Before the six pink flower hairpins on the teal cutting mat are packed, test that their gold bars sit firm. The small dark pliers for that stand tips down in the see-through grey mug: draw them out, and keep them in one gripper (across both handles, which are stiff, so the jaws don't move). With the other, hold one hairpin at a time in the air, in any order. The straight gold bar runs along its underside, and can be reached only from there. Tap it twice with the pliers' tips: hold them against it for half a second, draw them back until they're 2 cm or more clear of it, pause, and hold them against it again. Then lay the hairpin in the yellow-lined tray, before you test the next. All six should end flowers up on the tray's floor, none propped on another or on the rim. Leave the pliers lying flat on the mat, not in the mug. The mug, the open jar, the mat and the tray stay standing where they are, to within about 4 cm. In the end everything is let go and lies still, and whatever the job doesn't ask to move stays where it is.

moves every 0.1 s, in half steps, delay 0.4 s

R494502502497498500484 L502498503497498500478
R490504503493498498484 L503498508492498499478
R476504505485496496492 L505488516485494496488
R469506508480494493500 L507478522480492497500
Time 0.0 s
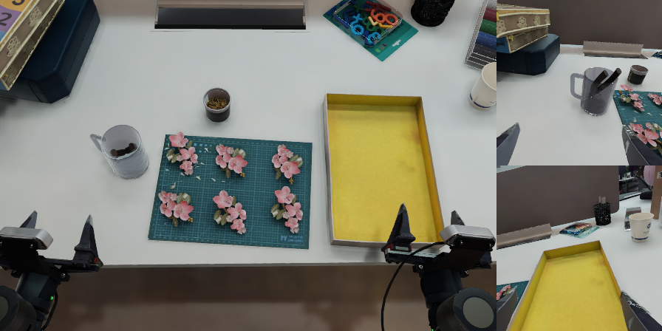C564 R581675315503508600598521495088 L432679313510514599599494491088

R460512510473492490500 L510474530474488495500
R456514511467492490500 L512478533468486494500
R454514512466490488500 L512484533464484495500
R454516512466490491500 L511486532461484495500
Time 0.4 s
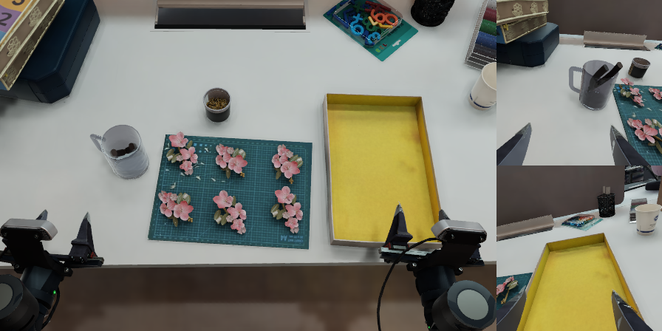C564 R578677316500516599598519497072 L433680315509524597599492492067

R453518511466490491500 L510486530461484495500
R450518510466492491500 L512488529461486495500
R450518510466492491500 L513492528460486493500
R452518509466492491500 L515492526460486493500
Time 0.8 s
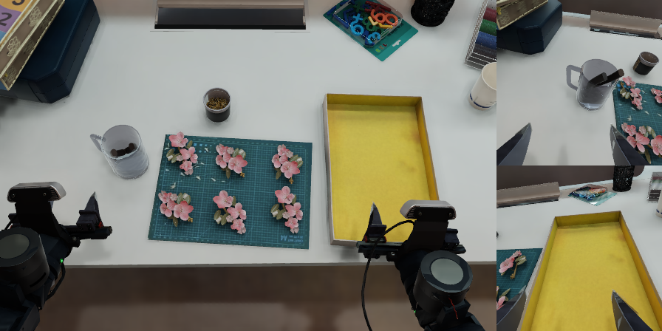C564 R568680318494538592599511501072 L437676322504544590599489501067

R452518509464490492500 L514496525461486495500
R452520509463490490500 L512500523459486496500
R450520507463488490500 L515506524458486494500
R448520504463488490500 L517508522458488494500
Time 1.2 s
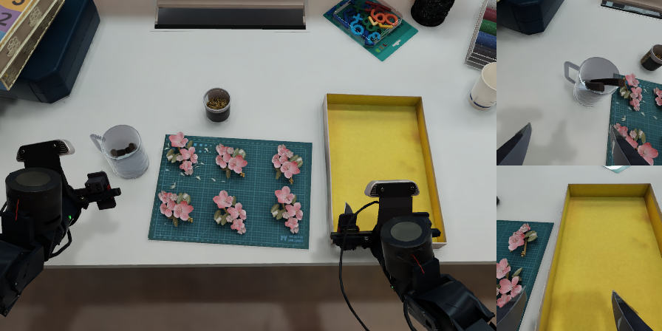C564 R558684320491560580600506507072 L440672328500566576598486512067

R448520504461488492500 L517512520458488494500
R450520503461488492500 L517512520458488494500
R451520502461488492500 L516510518458486494500
R450520500463488490500 L516510518458486494500
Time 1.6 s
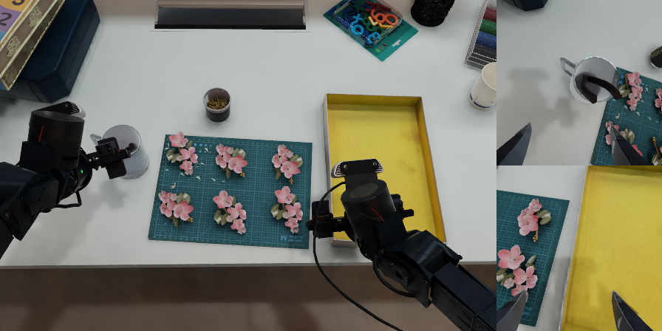C564 R547688323491579560599501514072 L444672336497584554596488524067

R471514494475494494500 L508508504472492496500
R475512494478494494500 L506508501473494498500
R474508499475494494500 L508502507473492498500
R472510499476492495500 L509506508473492498500
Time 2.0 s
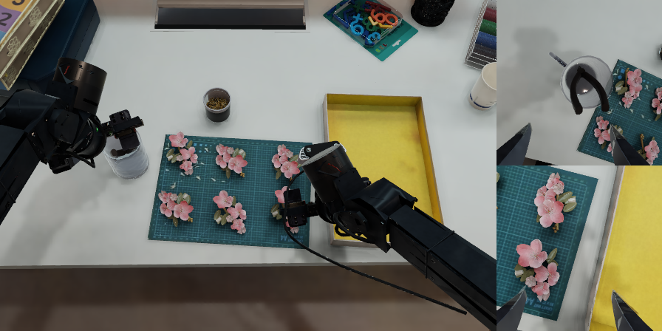C564 R537692326492592539598499521072 L447673342497595531594492534067

R484508492484494495500 L505504496482494499500
R486506491486494495500 L504500495484496499500
R484504495488494497500 L504500499484496499500
R485504496486494498500 L503502500484496499500
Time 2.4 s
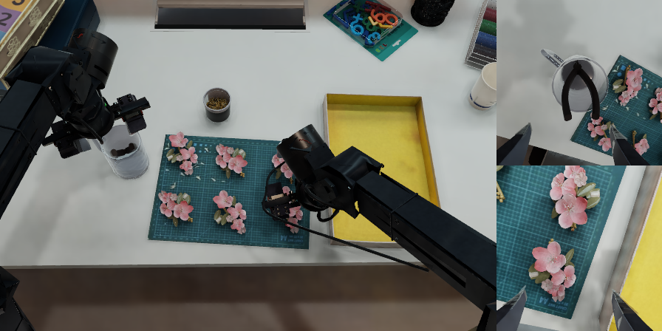C564 R532694327494596526597499524072 L449674346498599516592495539067

R488502494488494497500 L503502498484496499500
R488502494488494497500 L503500498486496498500
R491502494489496496500 L503502498489496498500
R494502492490496497500 L503502498493496498500
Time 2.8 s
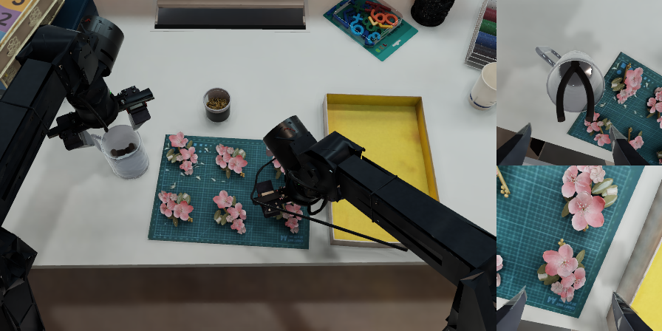C564 R529695327495598518596500526072 L450675347499600508591498541067

R498500491494498499500 L502500496
R500498493 L500498493
R500498493 L498498494
R500498493 L500498493
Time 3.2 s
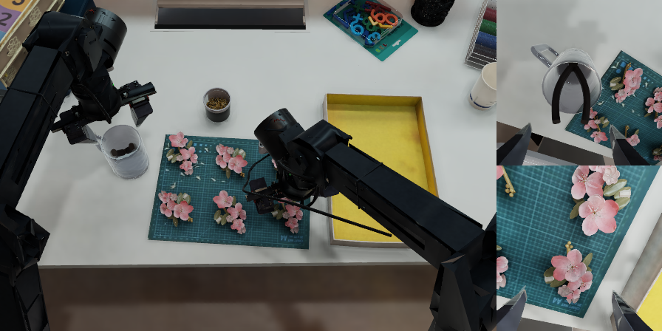C564 R527696328497599514596499528072 L451675348500600503590498543067

R501498494 L500500493
R501498494 L498500494
R500498497 L499500496
hold
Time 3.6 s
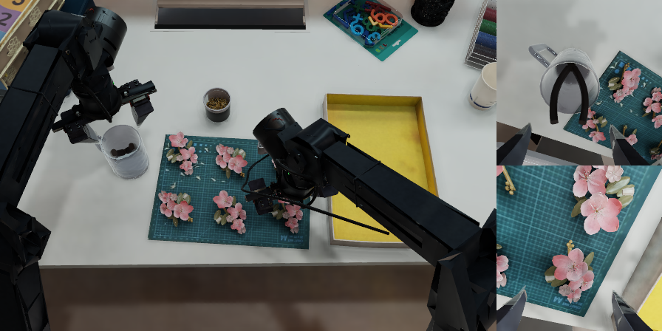C564 R527696327497599512596500528072 L451675349501600503590498544067

hold
hold
hold
R500508500 L500508500498502501500
